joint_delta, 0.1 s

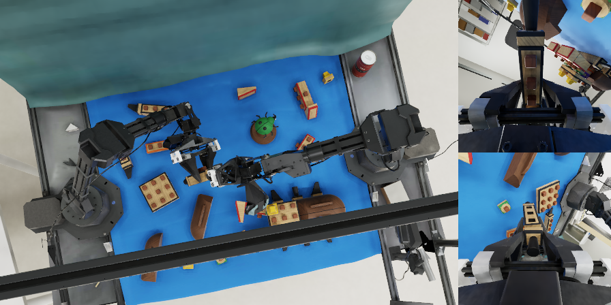R joints 1 8 12 -20 26 -77, 7 59 181, 15 67 -73, -24 74 63, 30. L joints 33 30 16 -66 98 -71, 14 92 135, -98 -12 -19, 20 -82 -53, 31. Camera -193 47 1399, 20 -3 -98, -18 -98 0

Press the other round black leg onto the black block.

R489503480499502499470 L497499499501500497469
